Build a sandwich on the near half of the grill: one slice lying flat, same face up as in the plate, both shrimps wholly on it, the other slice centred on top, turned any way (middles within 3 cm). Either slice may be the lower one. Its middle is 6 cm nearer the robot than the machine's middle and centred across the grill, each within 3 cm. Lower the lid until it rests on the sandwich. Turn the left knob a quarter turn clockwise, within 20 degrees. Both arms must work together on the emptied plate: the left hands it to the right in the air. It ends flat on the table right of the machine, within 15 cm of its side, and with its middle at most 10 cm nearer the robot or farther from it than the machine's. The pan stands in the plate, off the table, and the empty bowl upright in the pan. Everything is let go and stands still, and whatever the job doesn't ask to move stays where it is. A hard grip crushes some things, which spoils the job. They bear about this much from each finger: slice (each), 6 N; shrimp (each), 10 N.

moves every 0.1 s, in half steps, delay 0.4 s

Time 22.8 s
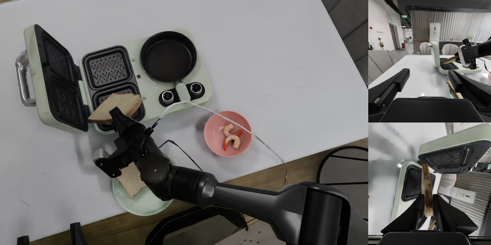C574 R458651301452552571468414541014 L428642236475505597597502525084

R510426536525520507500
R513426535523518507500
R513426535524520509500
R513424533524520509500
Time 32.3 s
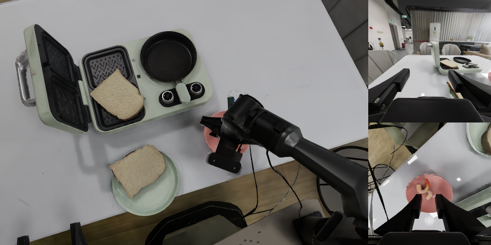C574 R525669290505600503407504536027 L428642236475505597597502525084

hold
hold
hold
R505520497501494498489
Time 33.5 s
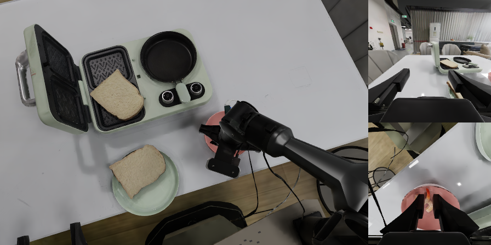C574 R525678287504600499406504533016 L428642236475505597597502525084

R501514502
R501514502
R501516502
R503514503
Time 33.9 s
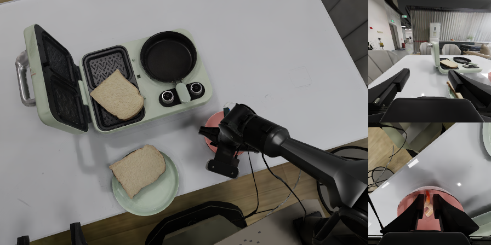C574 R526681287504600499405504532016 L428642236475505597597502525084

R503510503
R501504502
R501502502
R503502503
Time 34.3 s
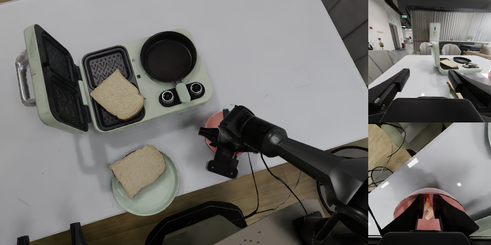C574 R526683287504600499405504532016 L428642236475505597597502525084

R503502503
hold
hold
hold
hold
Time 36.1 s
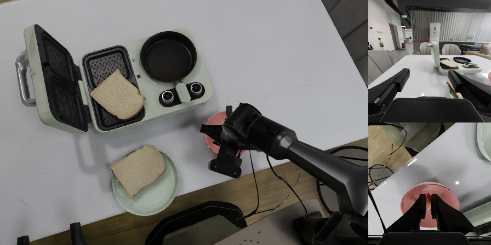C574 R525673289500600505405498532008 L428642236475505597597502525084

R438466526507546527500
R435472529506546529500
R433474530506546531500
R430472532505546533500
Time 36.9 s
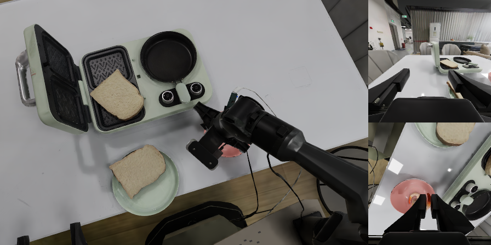C574 R513664295486598516430479568008 L428642236475505597597502525084

R425462535501544538500
R425460535501544540500
R425458535500544542500
R425456536500544542500
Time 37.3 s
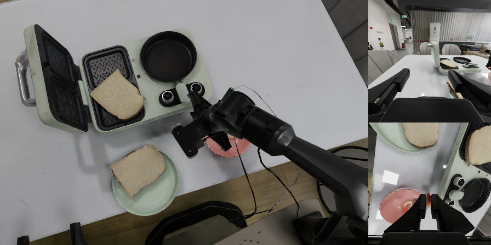C574 R505662299478596520451472583008 L428642236475505597597502525084

R423452536500544544500
R423450536500544544500
R423448536499544546500
R422446538497542545500
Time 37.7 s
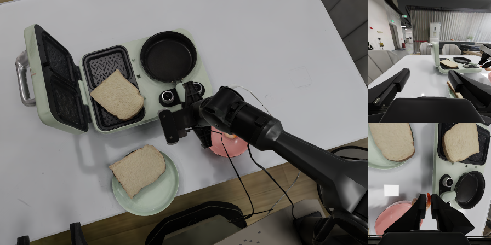C574 R497662303471593524476469592008 L428642236475505597597502525084

R422444538497542547500
R422440538497540547500
R423438536498540549500
R423436536498540551500
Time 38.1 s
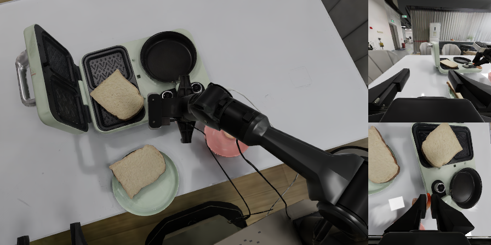C574 R489661307466590527503472596008 L428642236475505597597502525084

R422434538498540551500
R422430538495540553500
R422428538495538553500
R422424538496538555500
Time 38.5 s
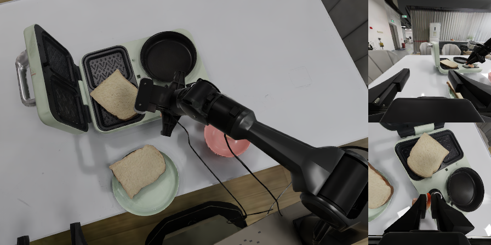C574 R480662312460586531528480594008 L428642236475505597597502525084

R422422538496536555500
R422418538496536555500
R422416538496536557500
R423412536495534559500
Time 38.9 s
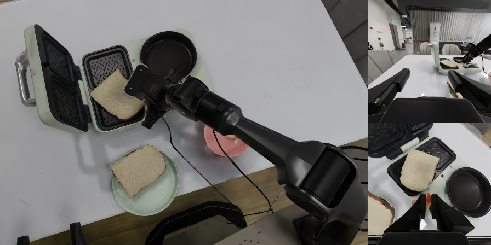C574 R472663316454582534551493586008 L428642236475505597597502525084

R440410528501524548500
R442408527503520547500
R442404527503520547500
R442402527505520547500
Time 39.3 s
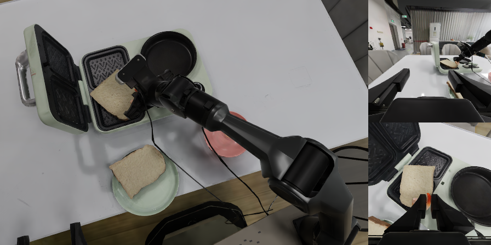C574 R464664320449578537567510573008 L428642236475505597597502525084

R452402521507514542500
R456400521509512540500
R456398521512510539500
R456396523511512541500
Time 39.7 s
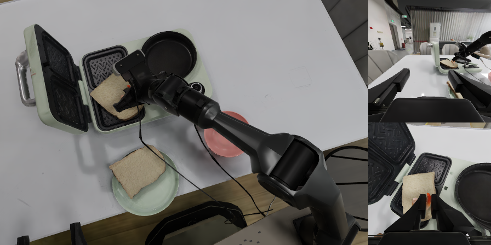C574 R459665323446575538574521564008 L428642236475505597597502525084

R456394523509512540500
R456392523509512540500
R456392521511510541500
R464392517513508535500
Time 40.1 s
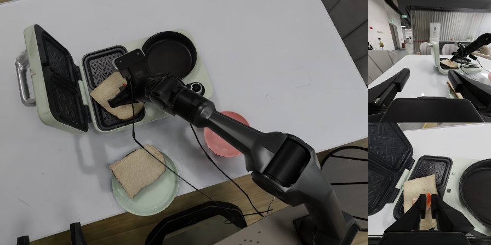C574 R456666324444573539577528558008 L428642236475505597597502525084

R469392514516504532500
R471390512516502530500
R473390513518502530500
R473390513519502528500
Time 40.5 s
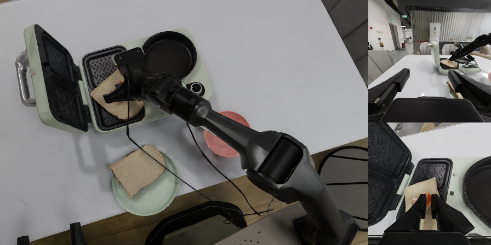C574 R454666325442571540578534552008 L428642236475505597597502525084

R474392511519502528500
R478402510516502525500
R483424510513500520500
R491456508509500511500
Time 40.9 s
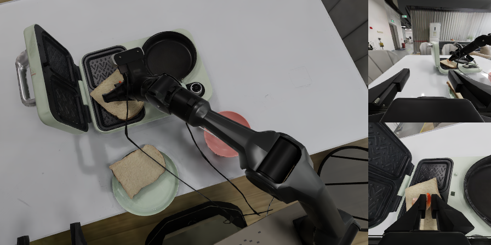C574 R453665326441570541578535551008 L428642236475505597597502525084

R497484503
hold
hold
hold
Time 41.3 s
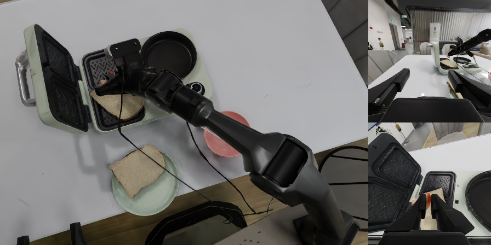C574 R450653327435561545574540554008 L428642236475505597597502525084

R501524498499500498500
R501544498495500494500
R501560496494500492500
R501572496494498492500
R501568496494500492500
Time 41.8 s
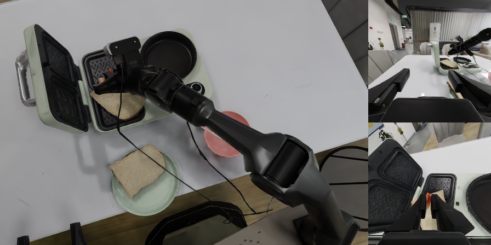C574 R449653327434560546574540554008 L428642236475505597597502525084

R499556496495500494500
R501536498
R501524498
R501518498499500498508
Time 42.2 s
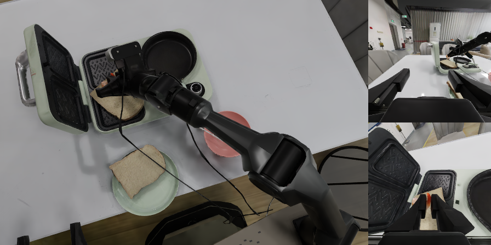C574 R450660327436562545575539553008 L428642236475505597597502525084

R501518498497500497508
R501518498
R501518498
R501516498
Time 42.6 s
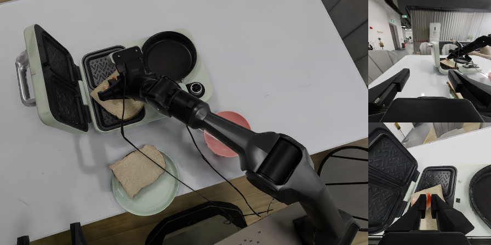C574 R450663327436563544575539553011 L428642236475505597597502525084

R501508498
R501504498
hold
R511484491
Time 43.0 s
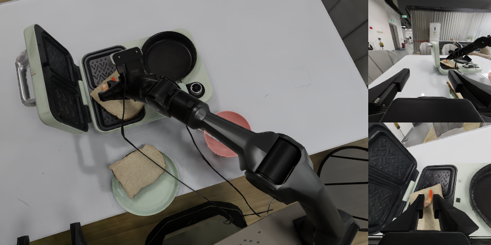C574 R450664327437564544576539553015 L428642236475505597597502525084

R523466484
R531438478
R534414477
R538420476503496497500
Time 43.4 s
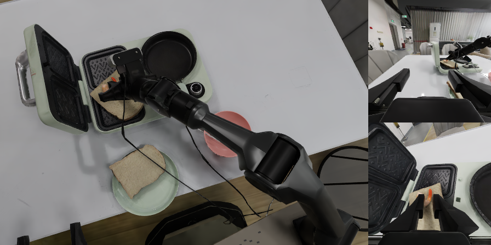C574 R450665326437564544576538553015 L428642236475505597597502525084

R545436475505494489500
R553472476509486476500
R557500475514482465500
R564520475516476459500
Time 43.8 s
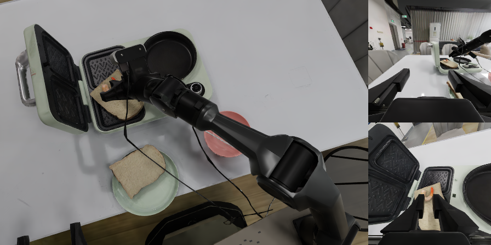C574 R454653323436564544575538553015 L428642236475505597597502525084

R566528475517476455500
R566528475517474455505
R567528476517474455505
R567530476515472456500
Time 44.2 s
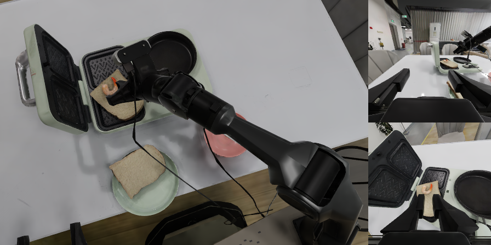C574 R462648318442569542574524562015 L428642236475505597597502525084

R568532474513472456500
R568534474513470454500
R570536473511470453500
R570538473510470453500
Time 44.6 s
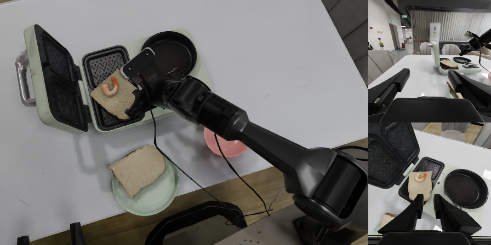C574 R473650315451577541567502574019 L428642236475505597597502525084

R572540473510470453500
R572542473508470450505
R575544472506470450505
R575544472506470450500
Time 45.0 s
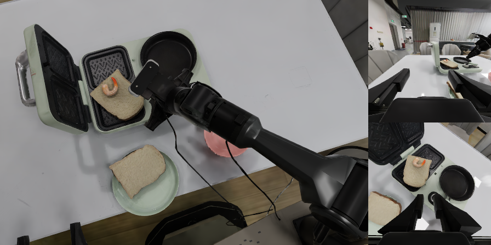C574 R482651310461583540552484584019 L428642236475505597597502525084

R577546472504470449500
R577546472502470449500
R579546473501470446500
R579548471501470446500
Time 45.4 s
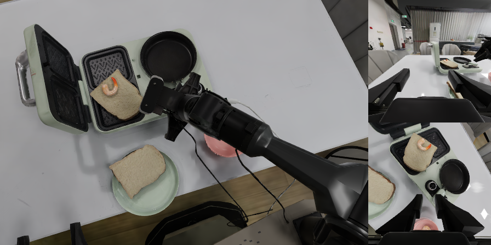C574 R492653306471587540532470590024 L428642236475505597597502525084

R581548472500470444500
R583548472500470444506
R585546473498470443506
R587546473496472443500
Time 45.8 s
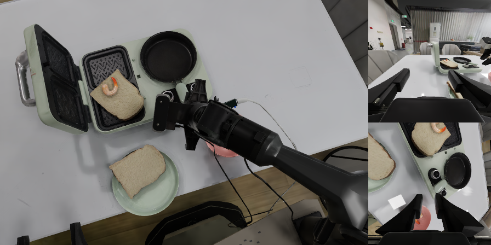C574 R501655302482590539508462592024 L428642236475505597597502525084

R587546473496472441500
R589546474495472438500
R589546474493472438500
R591544474493472438500
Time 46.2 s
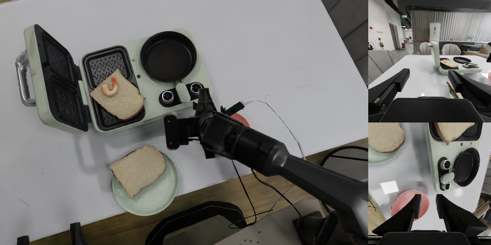C574 R509657298493592539484460590030 L428642236475505597597502525084

R593544475492472435500
R590544476492472435500
R587544480491476437500
R575538484493484446500
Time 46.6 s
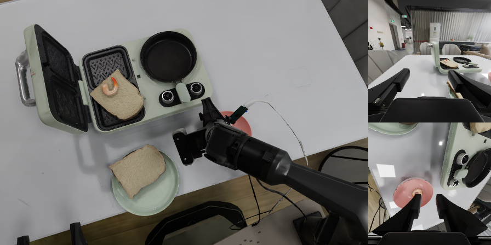C574 R517660295504592539460466585030 L428642236475505597597502525084

R565540490494492455500
R559542492497498462500
R556544493495500465500
R554546495495502467500
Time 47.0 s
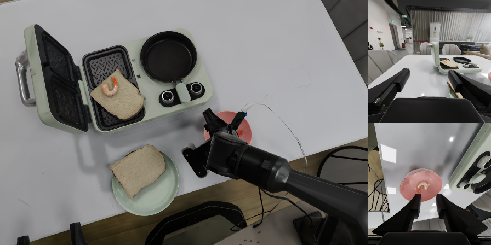C574 R523663292515591540441476577030 L428642236475505597597502525084

R549546496497502468500
R549546496497502468500
R549546496497502468500
R549542496496502470500
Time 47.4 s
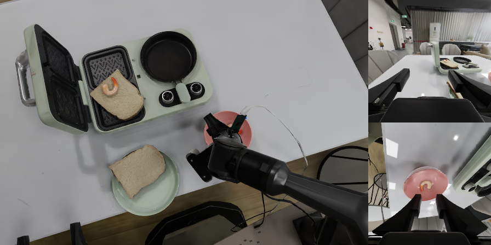C574 R525665291517590540438478576030 L428642236475505597597502525084

R549536497496502470500
R547532497496504470500
R547530497496504470500
R547530497496504470500
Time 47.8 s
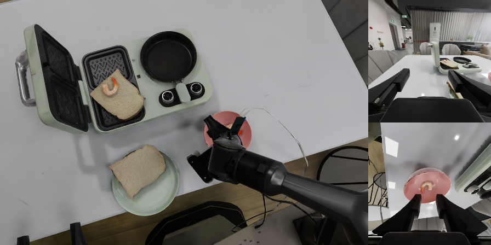C574 R526668291518590540437479575030 L428642236475505597597502525084

R549528497496504470500
R545522496497504474500
R535510495497504480500
R522502496499504489500
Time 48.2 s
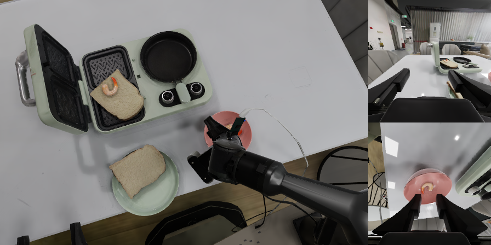C574 R526669291519590540437480575030 L428642236475505597597502525084

R513500498500502494500
R507500498
hold
hold
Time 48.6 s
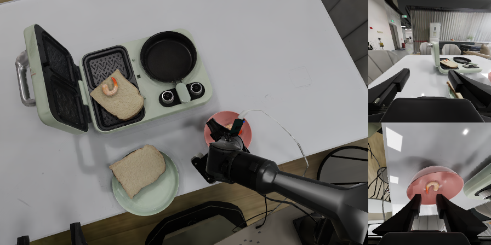C574 R531671290528588539436487576030 L428642236475505597597502525084

hold
hold
R505518510502498499485
R507532519503494497485
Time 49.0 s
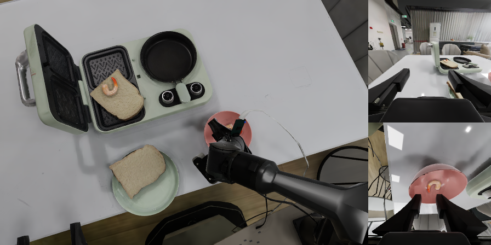C574 R531671290529588539436488576030 L428642236475505597597502525084

R505534518503494497493
R501532519
R501526519503498503500
R499522516
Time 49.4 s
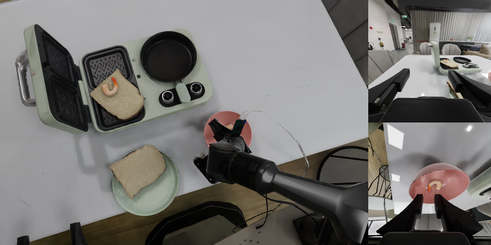C574 R533673291531587539435489575015 L428642236475505597597502525084

R500518515
R500516513
R503516511
R499512510
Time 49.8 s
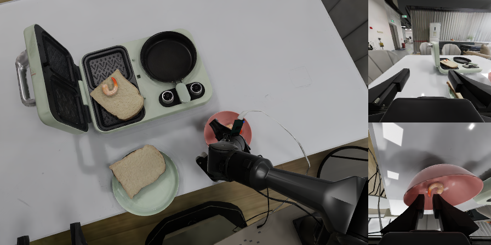C574 R534678293532586541434489574015 L428642236475505597597502525084

R499514510
R499514510
R500514508
R500508506
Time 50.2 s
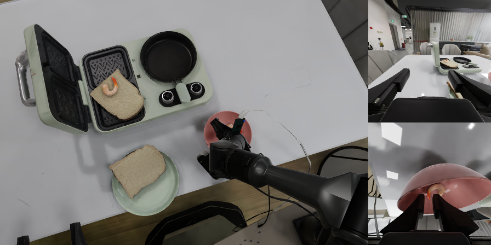C574 R535680295531586541434489574015 L428642236475505597597502525084

R499504504
R499502504
R497502503
R497502503
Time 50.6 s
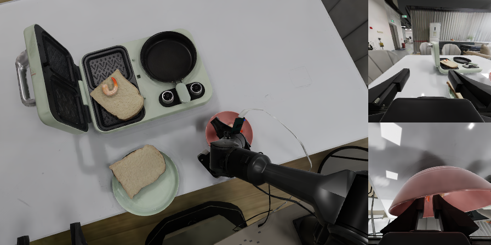C574 R535682296531586541434488574015 L428642236475505597597502525084

hold
hold
hold
hold
R500502500500500500494
